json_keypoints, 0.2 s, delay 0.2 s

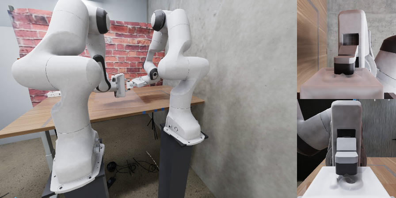R 500 -107 167, 0 99 -17, 100 0 -1, 51. L 500 -91 164, 0 -100 -1, 0 -1 100, 62. Camera -458 138 382, 86 -38 -34, -40 -92 0
{"right": {"points": [500.3, -225.5, 187.5, 464.8, -107.3, 167.1, 535.5, -107.2, 166.7]}, "left": {"points": [500.6, 28.6, 164.8, 500.5, -91.6, 204.9, 500.4, -91.1, 123.1]}}

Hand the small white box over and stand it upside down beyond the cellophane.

{"right": {"points": [499.0, -225.2, 186.9, 465.7, -107.0, 166.5, 531.5, -106.9, 166.1]}, "left": {"points": [503.0, 25.4, 163.8, 502.6, -94.7, 195.2, 502.4, -94.5, 131.8]}}
